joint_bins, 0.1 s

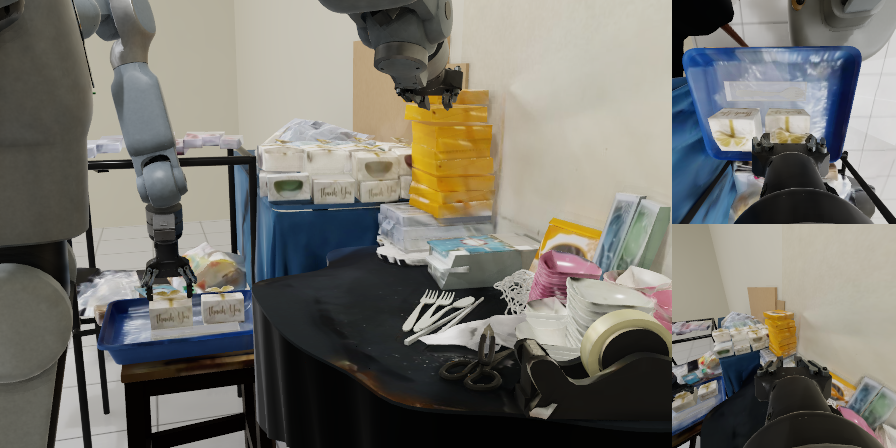R joints 61 38 -103 102 100 1 -9, 609 -56 329, 58 72 -38, 78 -62 1, 25. L joints 137 31 -37 -105 -24 27 12, 242 466 -133, 2 20 -98, -99 11 0, 74. Camera 118 -893 379, 35 91 -24, 93 -36 0

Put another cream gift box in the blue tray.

128 128 128 128 128 128 128 64 129 131 129 129 125 127 125 154
